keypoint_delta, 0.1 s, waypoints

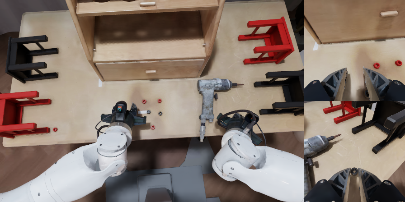R 310 721 157, 40 70 59, 83 0 -56, 14. L -95 724 198, 6 70 71, 100 -1 -7, 32. Camera 771, -1 96 29, 100 1 0

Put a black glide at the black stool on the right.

R520508510514500492491500506 L518505509518499494510499504
